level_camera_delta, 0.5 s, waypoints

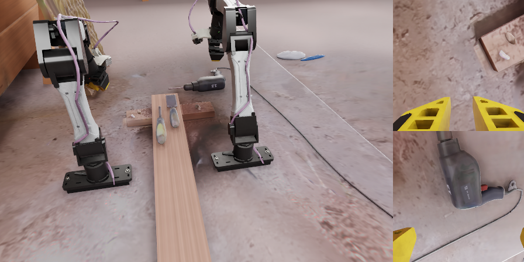R 71 417 1178, -10 93 36, -6 -37 93, 94. L -355 465 929, 9 93 34, 97 -1 -24, 20. Camera 632, 0 58 82, 100 0 0

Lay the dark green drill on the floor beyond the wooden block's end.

R518524474482506494501 L501499500501500500501
